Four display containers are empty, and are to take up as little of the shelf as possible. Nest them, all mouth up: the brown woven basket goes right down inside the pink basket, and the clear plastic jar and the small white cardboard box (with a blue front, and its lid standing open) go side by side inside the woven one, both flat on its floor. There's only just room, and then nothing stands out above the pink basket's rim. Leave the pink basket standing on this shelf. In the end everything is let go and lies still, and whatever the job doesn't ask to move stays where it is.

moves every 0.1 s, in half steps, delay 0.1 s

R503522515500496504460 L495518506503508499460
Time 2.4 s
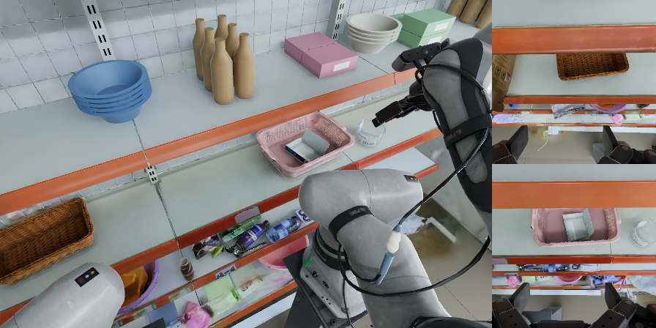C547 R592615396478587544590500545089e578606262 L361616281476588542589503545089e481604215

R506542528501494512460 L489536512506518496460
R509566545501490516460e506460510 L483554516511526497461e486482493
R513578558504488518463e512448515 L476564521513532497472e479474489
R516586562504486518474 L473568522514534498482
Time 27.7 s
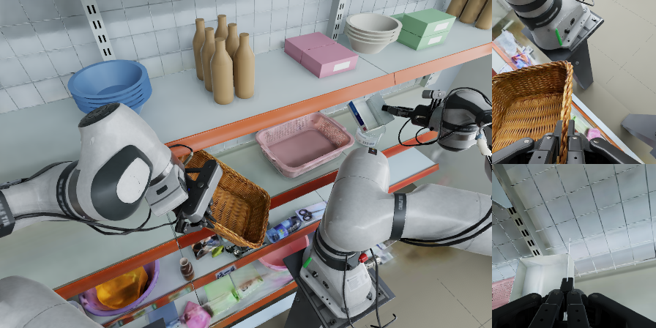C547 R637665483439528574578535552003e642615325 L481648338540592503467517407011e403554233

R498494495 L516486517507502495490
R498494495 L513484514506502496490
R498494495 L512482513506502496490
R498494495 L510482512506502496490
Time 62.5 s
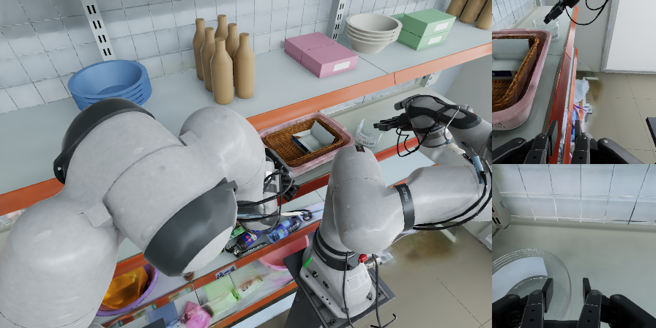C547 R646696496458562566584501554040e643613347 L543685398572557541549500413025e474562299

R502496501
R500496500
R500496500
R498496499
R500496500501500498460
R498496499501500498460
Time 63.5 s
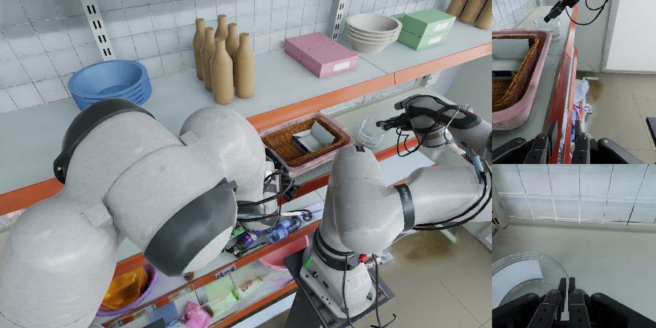C547 R646696496458562566585500553007e643613347 L543685398572557541549500413025e474562299

R498496499500500500493
R498496499500500500493
R498496499
hold
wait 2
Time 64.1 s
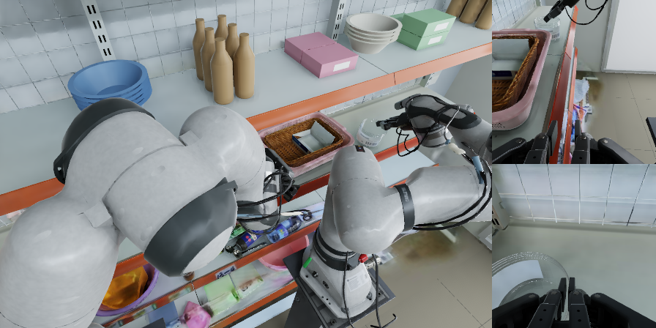C547 R646696496458562567585500553007e643613347 L543685398572557541549500413025e474562299

R497476496
R496454494500502500493
R484418483503506504493
R473392466504510506493
R447382446502514510493
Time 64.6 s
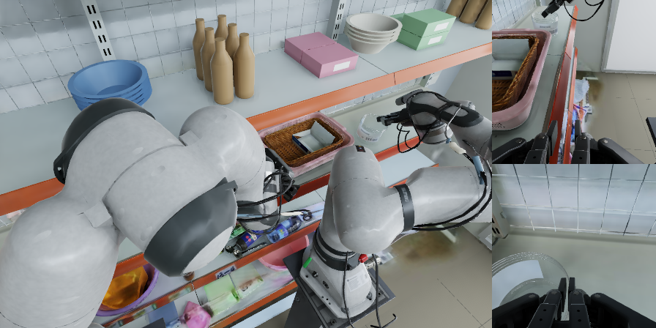C547 R645687498458558570585498552007e642611344 L543685398572557541549500413025e474562299

R426384430502514510493
R408414426499512511493
R397446425497510510493
R396470431495508509493
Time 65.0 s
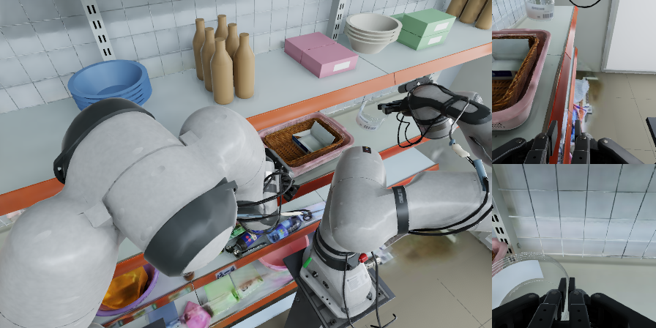C547 R637671493460553575588499548007e641604335 L543685398572557541549500413025e474562299

R396486435496508507493
R396494440496506507493
R396498440496506507493
R398504441495504506493
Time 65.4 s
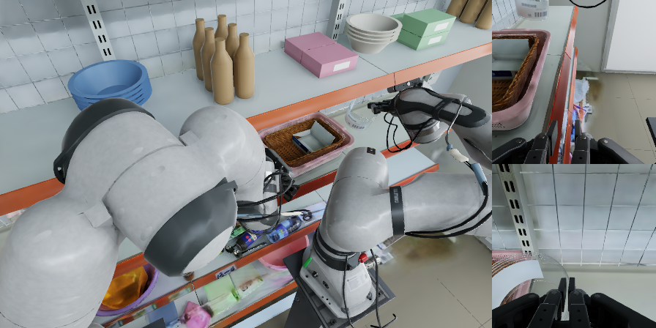C547 R623666487461550577589499546007e639599329 L543685398572557541549500413025e474562299

R399506442495502504493
R399508442495502504493
R430510453494502504493
R429512455494500504493
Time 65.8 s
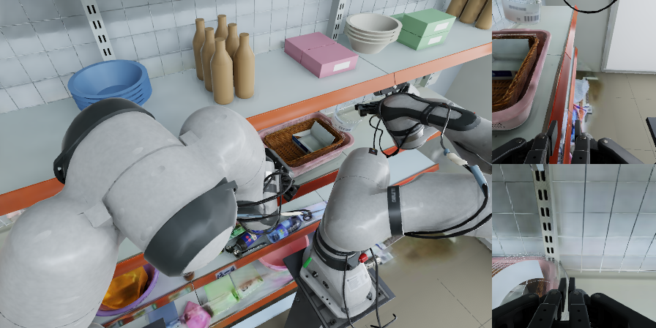C547 R607664482459547579589499546007e638596326 L543685398572557541549500413025e474562299

R427512454494500504493
R415512452496498503493
R432512458495498502493
R428514456495496502493
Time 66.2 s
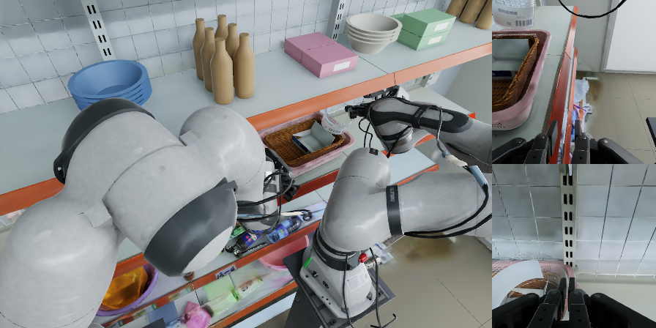C547 R596663478457545578588499548007e637594325 L543685398572557541549500413025e474562299

R425514457496496500493
R415514454497494501493
R405516453499492502493
R399518455499490502493
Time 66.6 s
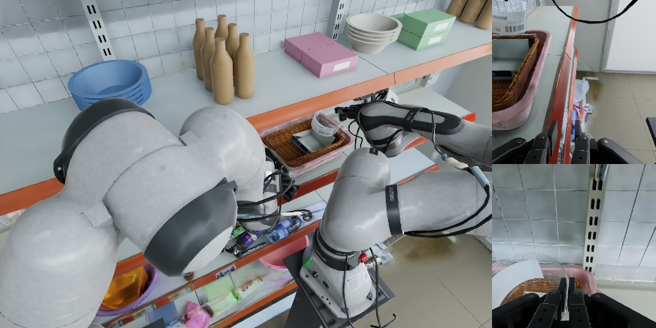C547 R585662474454543578586498551007e637593326 L543685398572557541549500413025e474562299

R398522459499488502493
R426526469497492501493
R430530473500490500493
R436532476500488500493
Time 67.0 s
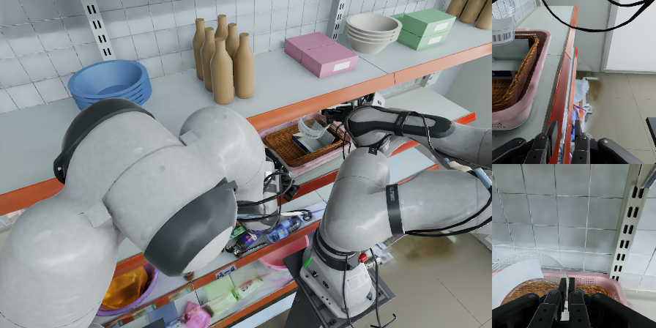C547 R573662471450541576583499555007e637593327 L543685398572557541549500413025e474562299

R436532476502488501493
R438530480501488503493
R448526483503490504493
R455522486503490504493
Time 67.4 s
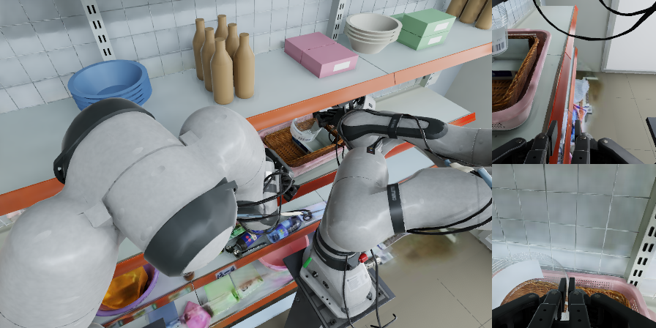C547 R564664469446540574580497560007e638595331 L543685398572557541549500413025e474562299

R462522487502492505493
R465520489502492505493
R467520490502494505493
R467520490502494505493
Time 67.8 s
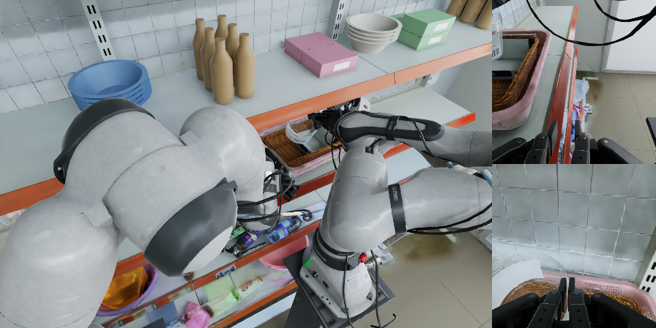C547 R561665468444539573578497562007e639597332 L543685398572557541549500413025e474562299

R470520489502494505493
R470520489500494504493
R476518490500494504493
R482518491
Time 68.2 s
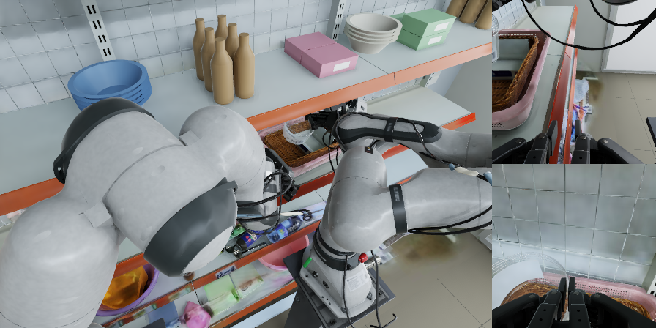C547 R558665468441537572576496564007e640599333 L543685398572557541549500413025e474562299

R487518491
R488520492
R489520490
R489520490
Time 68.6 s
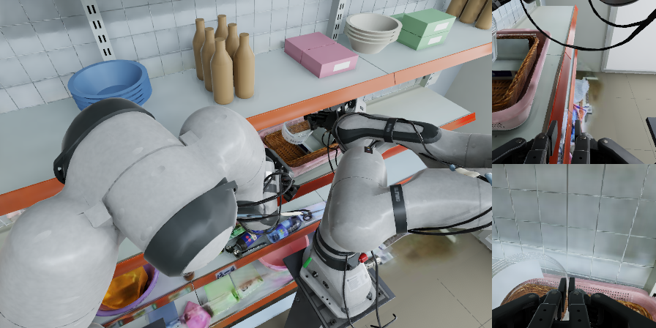C547 R557665468441537572576496565007e640600333 L543685398572557541549500413025e474562299

R489520490
R489520490
R489520490
R490516493
R489510495
R493504496
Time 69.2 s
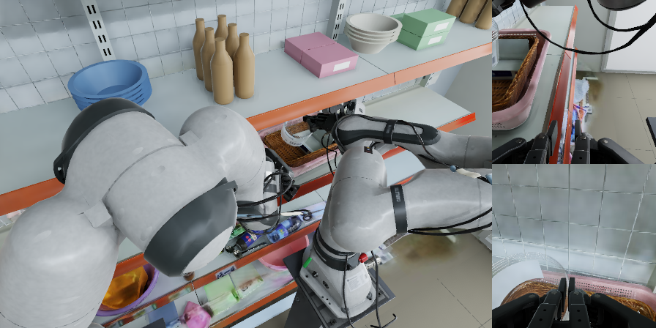C547 R557667467440537571576497565007e641601334 L543685398572557541549500413025e474562299

R496502498
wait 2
R499502497
R499502497
R499502497
R499502497
R499502497
hold
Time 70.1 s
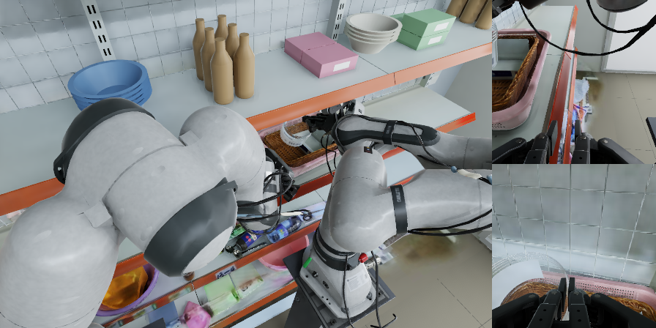C547 R556667467440536571576498565007e641602334 L543685398572557541549500413025e474562299

hold
hold
hold
hold
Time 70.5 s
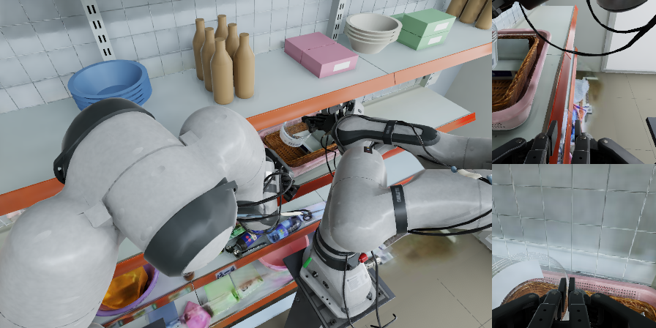C547 R555667467439537570575498566007e641601335 L543685398572557541549500413025e474562299

hold
R500516504494500495493
R496534507489498490493
R494554512480496486493
R490572515474494480493
R490582520471494478493
R491586522468494475493
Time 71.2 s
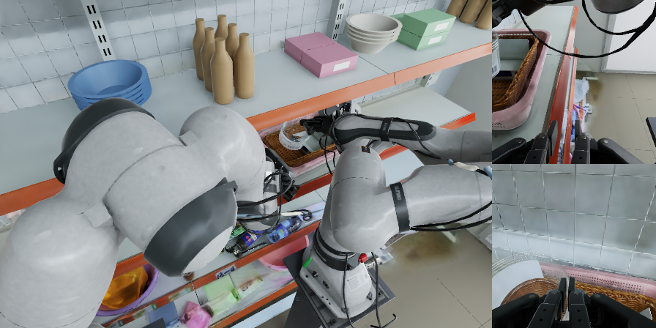C547 R554674468439544566573498569007e639597342 L543685398572557541549500413025e474562299

R494582520470496476493
R500572518472498479493
R505560516478500482493
R510550512484502487493
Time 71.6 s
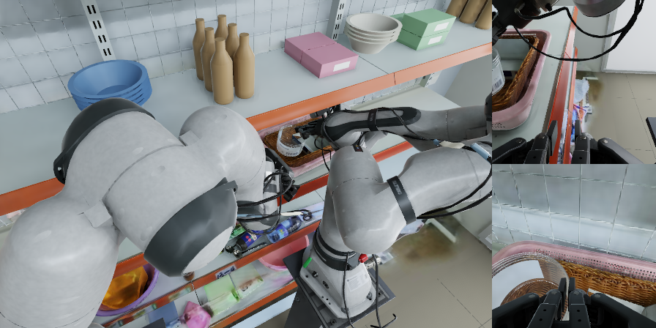C547 R551684470440555558570500572007e636590353 L543685398572557541549500413025e474562299

R512542508488504492493
R512534506493506496493
R511526505495506497493
R509522509496506498493
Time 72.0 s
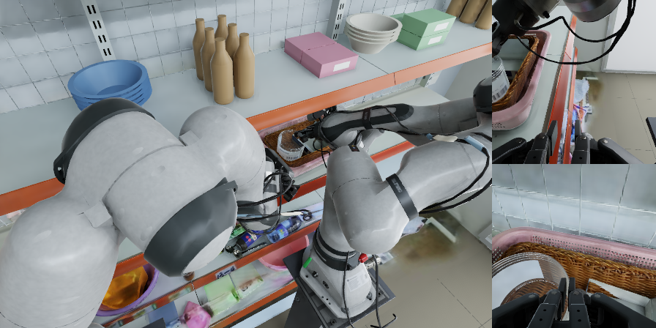C547 R552690469442560555569501572007e634588359 L543685398572557541549500413025e474562299

R506518510499506497493
R504518513
R503514515
R505508516503506499493
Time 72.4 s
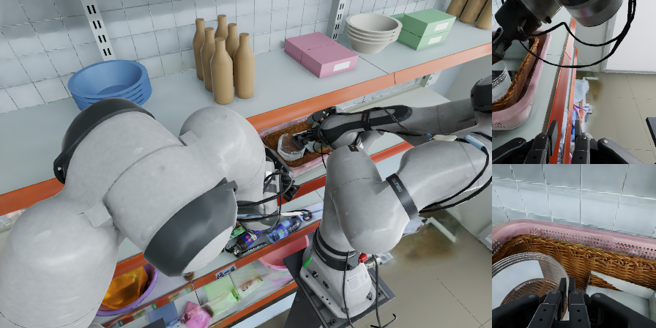C547 R552693469442561554569502572007e634589360 L543685398572557541549500413025e474562299

R506502519503506499493
R506498519503506499493
R506498519503506499493
R506498519503506499493
R504498518503506499493
R505498516503506499493
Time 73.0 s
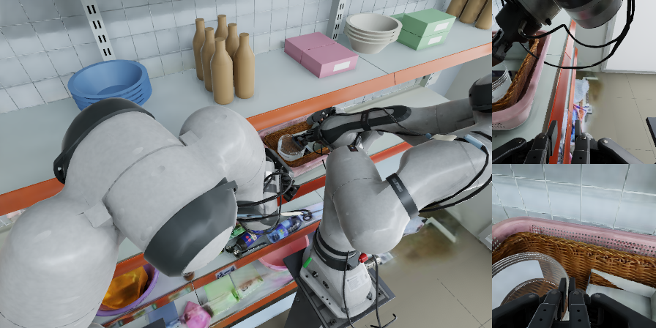C547 R552694469442562553569502572007e634589360 L543685398572557541549500413025e474562299

R503498515503506499493
R504498513503506499493
R503500511503506499493
R503500511
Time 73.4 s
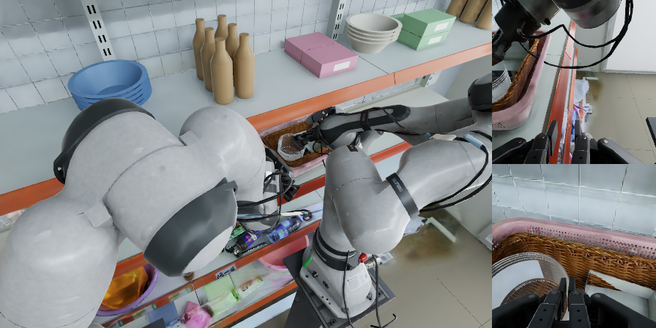C547 R552694470443562554569501572007e634589361 L543685398572557541549500413025e474562299

R503500511
R504500509
R504500509
R503500508
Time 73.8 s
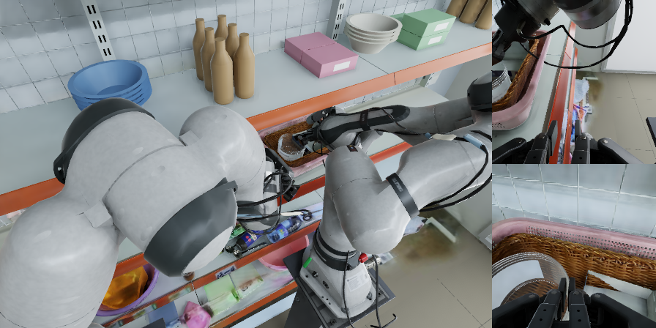C547 R552694470443562555570501572007e633589361 L543685398572557541549500413025e474562299

R502500505
R502500505
R502500505
R502500505
R502500505
R502500505
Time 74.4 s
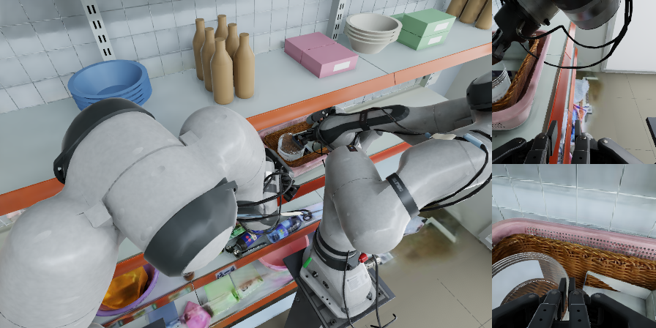C547 R552694471444561555570501571007e633589362 L543685398572557541549500413025e474562299

hold
hold
hold
hold
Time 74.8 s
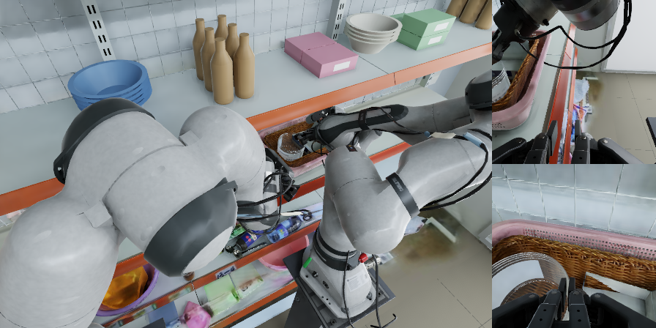C547 R552694471444561556571501571007e633589362 L543685398572557541549500413025e474562299

R503500499500500500540 L500500500500500500540
R503500499500500500540 L500500500500500500540
R503500499500500500540 L500500500500500500540
R500500500500500500540 L500500500500500500540
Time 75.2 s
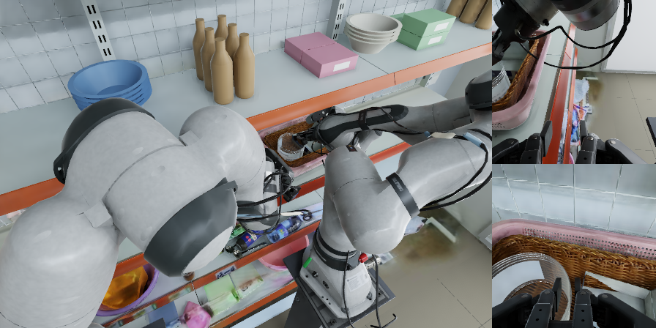C547 R553694471444561556571501570029e633589362 L543685398572557541549500413048e474562299

R500500500500500500540 L500500500500500500540
R500498500500500500540 L500500500500500500532
R500498500500500500540 L500500500500500500522
R500498500500500500531 L500500500500500500513
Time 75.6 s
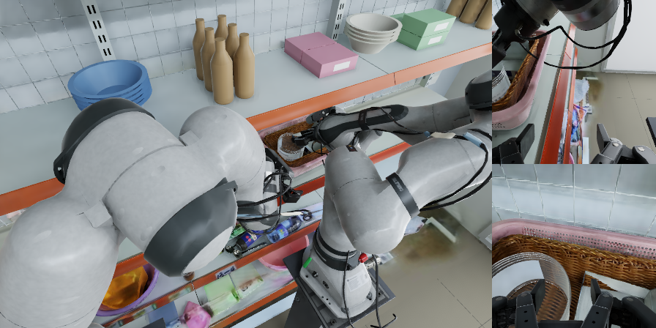C547 R553694471444561556571501570068e633589362 L543685398572557541549500413087e474562299

R498498499500500500521
R498498499500498500511
hold
hold
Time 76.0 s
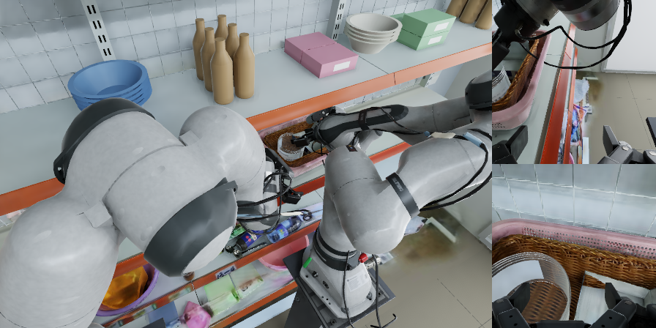C547 R553694471444561556571501570089e633589362 L543685398572557541549500413090e474562299

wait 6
R498474499
R498452499
R517432484503500504500
R539426464503502504500
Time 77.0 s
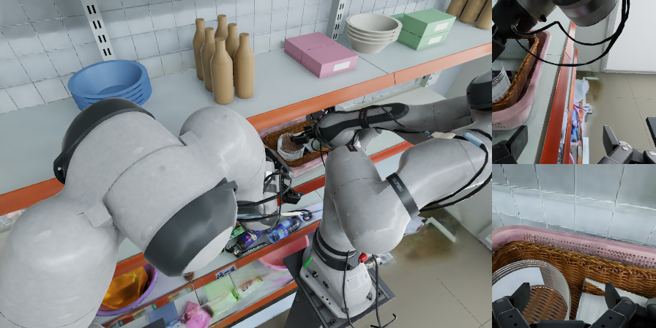C547 R552688473443559557570499572089e634588359 L543685398572557541549500413090e474562299

R544444453500502504500
R552458437500502504500
R551470432
R544474435503500504500
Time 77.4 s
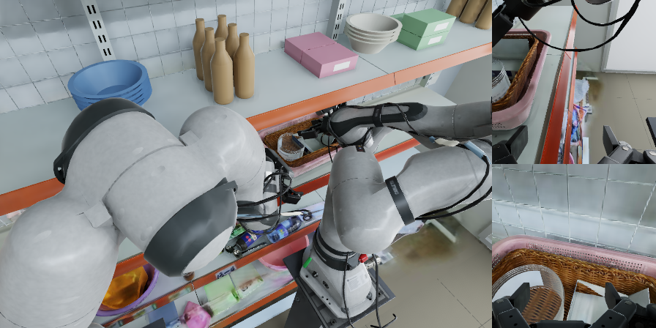C547 R559681469443558558571500571089e635586347 L543685398572557541549500413090e474562299

R536476442
R524478454504498506500
R515480463504498506500
R509484469502498505500
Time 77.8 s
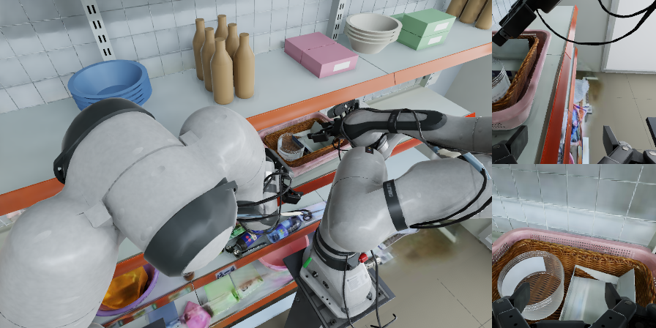C547 R567679462443558559571499570089e635586333 L543685398572557541549500413090e474562299

R505486473502498505500
R504488475
R504490475
R504490475
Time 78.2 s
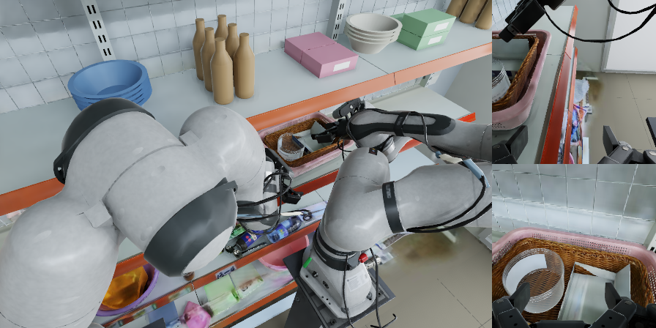C547 R570677460443557559571500570089e635587326 L543685398572557541549500413090e474562299

R504490475
R501492476
R495494479
R490494484
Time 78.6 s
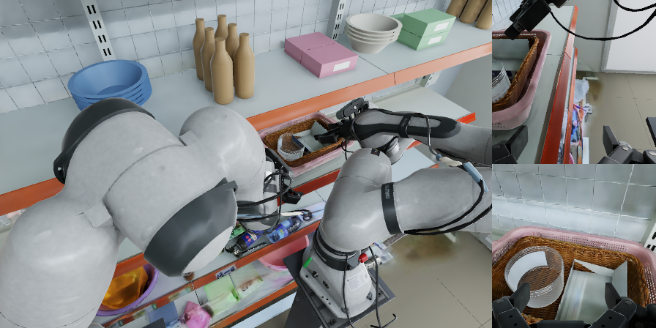C547 R572676458443557559572500570089e634588323 L543685398572557541549500413090e474562299

R487496486
R487496486
R488496487
R488496487
R490496488
R490496488
R490498488
R490498488
R490498488
R490498488
R490498488
R492498489
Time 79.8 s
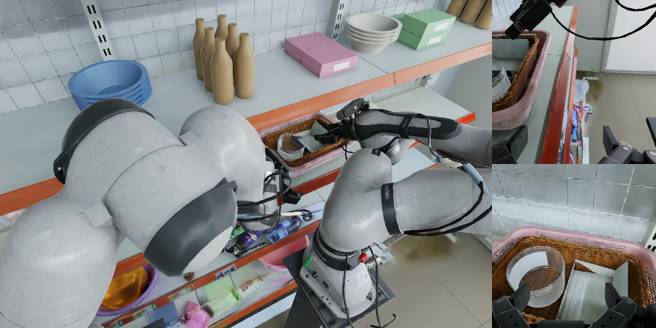C547 R571676457442556559571500570089e634588322 L543685398572557541549500413090e474562299

R494498490
R496498494
hold
hold
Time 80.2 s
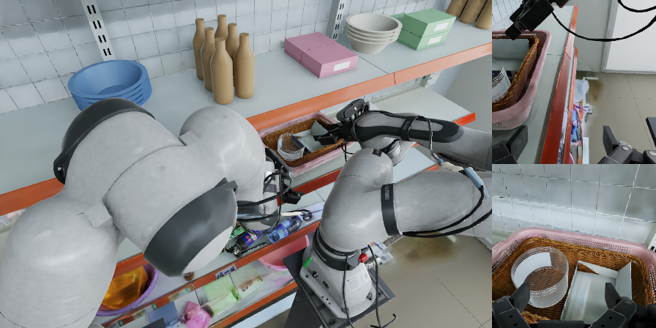C547 R570676456441555559571500571089e634589320 L543685398572557541549500413090e474562299

hold
hold
hold
hold
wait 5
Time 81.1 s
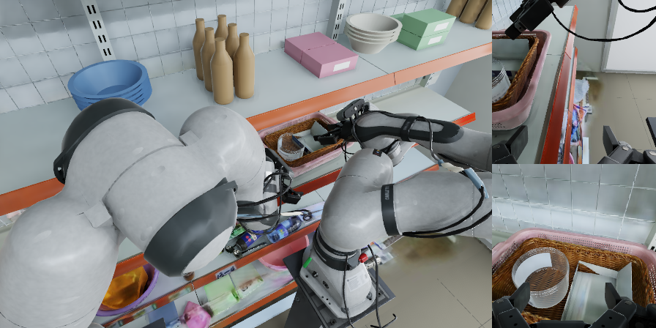C547 R570675456441555559571500571089e634589320 L543685398572557541549500413090e474562299

hold
hold
hold
hold
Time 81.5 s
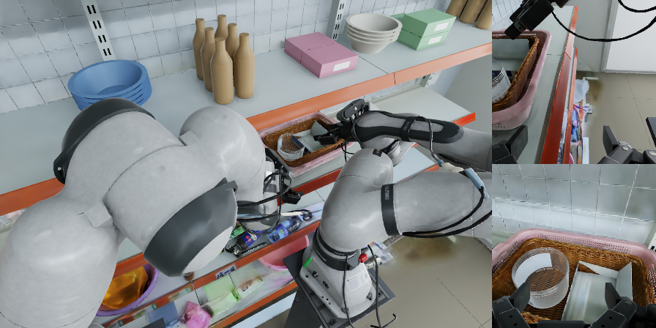C547 R570675456441555559571501570089e634589320 L543685398572557541549500413090e474562299

done
